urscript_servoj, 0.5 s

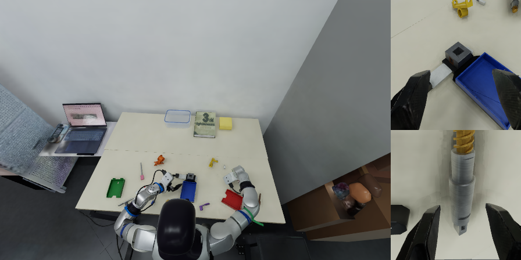R joints -68 -63 73 35 -17 -13 59, 350 -302 34, 21 -19 -96, 91 40 12, 41. L joints -24 52 -13 -32 -53 51 -12, 295 66 113, 55 -67 -50, -77 -64 -1, 59. Camera -48 -63 1021, 62 3 -79, 2 -100 -2
servoj([-1.1898, -1.0927, 1.2777, 0.6187, -0.3031, -0.2194, 1.0272]) # right
rq_move(125) # right
servoj([-0.4172, 0.9001, -0.2343, -0.5584, -0.9202, 0.8912, -0.2024]) # left
rq_move(70) # left

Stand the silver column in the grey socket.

servoj([-1.1785, -1.0239, 1.2912, 0.7479, -0.3225, -0.2659, 0.9723]) # right
rq_move(129) # right
rq_move(67) # left
